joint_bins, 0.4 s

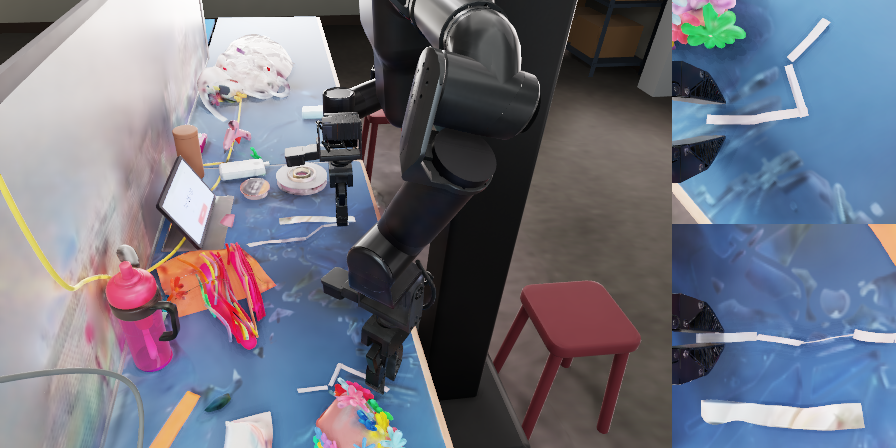R joints 19 -13 38 -116 -85 49 -86, 102 -10 65, -4 4 -100, -5 -100 -3, 10. L joints -47 89 -116 -112 52 26 8, 76 447 22, 0 0 -100, -69 -73 0, 33. Camera 228 1046 815, -9 -81 -58, -99 10 0

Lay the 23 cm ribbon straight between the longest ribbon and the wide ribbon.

118 124 141 146 124 114 131 11 128 127 128 129 128 127 128 80
